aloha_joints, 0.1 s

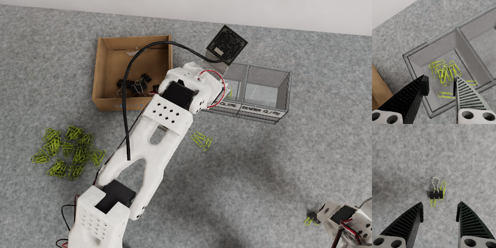R joints 40 -31 44 64 -78, 115 -236 73, 19 -15 -97, -57 -82 2, 36. L joints 18 40 -43 51 -99, 325 -39 99, 60 -27 -76, -54 -83 -13, 26. Camera 113 -19 497, 31 6 -95, 10 -99 -3
[0.309, 0.700, -0.742, 0.887, -1.732, 0.24, 0.690, -0.542, 0.768, 1.110, -1.370, 0.32]

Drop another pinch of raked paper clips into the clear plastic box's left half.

[0.314, 0.661, -0.793, 1.065, -1.485, 0.25, 0.690, -0.542, 0.768, 1.110, -1.370, 0.33]
